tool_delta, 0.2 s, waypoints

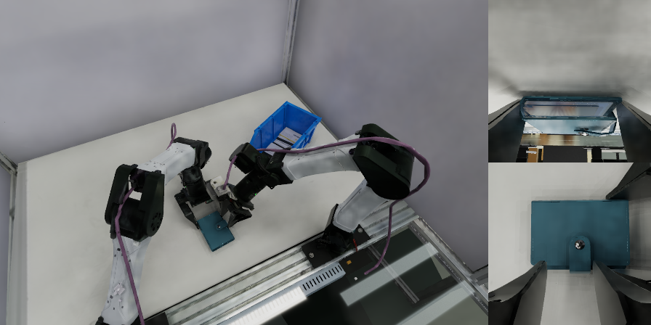R -51 740 376, -69 59 -42, -51 2 86, 41. L -112 801 408, 15 95 -27, 86 0 51, 79. Camera 815, 0 79 62, 100 0 0

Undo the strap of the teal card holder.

R499501499500500500499 L498502503500499499485
